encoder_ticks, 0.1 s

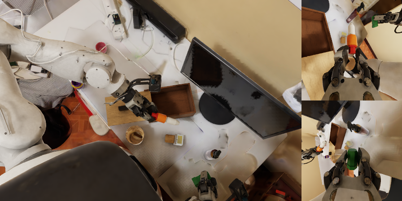R joints -76 -14 49 -135 24 30 6, 336 -144 174, 55 52 -65, 0 -78 -63, 31. L joints 36 -11 -10 -121 -10 -13 -22, 312 137 194, 23 -80 -55, -53 -58 62, 20. Camera 200 -2 1041, 17 22 -96, 79 -61 0
1185,1891,2605,507,2319,2390,2118,31,2463,1921,1931,673,1931,1895,1799,20

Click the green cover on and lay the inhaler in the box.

1178,1839,2620,512,2332,2425,2092,0,2474,1919,1937,673,1937,1895,1825,0
